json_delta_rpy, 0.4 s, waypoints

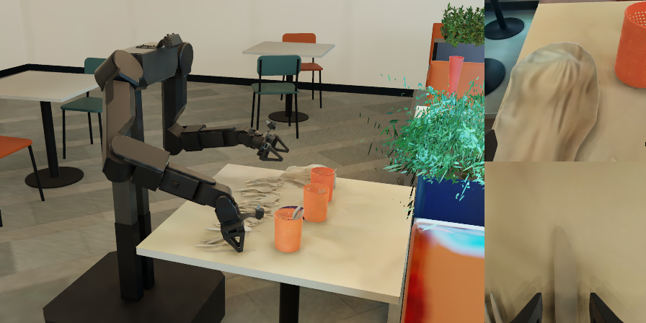R 478 -339 17, 27 10 -96, 39 -92 1, 31. L 440 251 117, 92 5 -38, 4 -100 -2, 99. Camera 1003 -1722 833, -33 88 -34, 94 35 0

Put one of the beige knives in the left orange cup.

{"right": {"position": {"x": 0.2, "y": -0.9, "z": -9.5}, "rotation": {"roll": 0.1, "pitch": 0.2, "yaw": 0.2}, "grip": 0.30}}
